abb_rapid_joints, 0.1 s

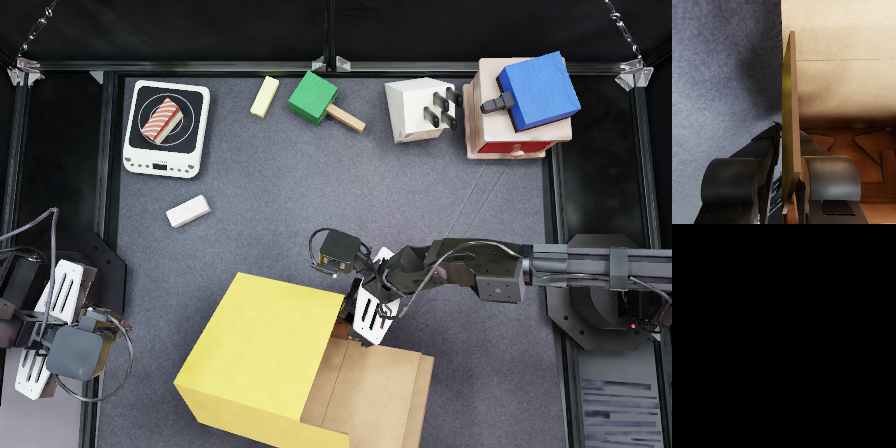R joints -5 2 26 44 33 -8, -42 -11 122, -34 55 -76, -76 32 56, 2. L joints -19 -50 41 2 72 -3, -53 280 228, -12 -44 -89, 97 -25 0, 0. Camera -3 -1 857, 14 0 -99, 0 -100 0
T_ROB_R: MoveAbsJ [-5.3,2.4,25.8,44.0,32.6,-8.2], vmax, fine, tool0;
T_ROB_R: g_MoveTo 2.4;
T_ROB_L: MoveAbsJ [-18.6,-49.8,41.4,1.9,71.6,-3.3], vmax, fine, tool0;
T_ROB_L: g_MoveTo 0.0;

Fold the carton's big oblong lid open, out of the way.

T_ROB_R: MoveAbsJ [-3.5,-2.5,29.2,44.4,32.6,3.9], vmax, fine, tool0;
T_ROB_R: g_MoveTo 0.0;
T_ROB_L: MoveAbsJ [-18.1,-48.3,40.8,1.1,71.1,-2.9], vmax, fine, tool0;
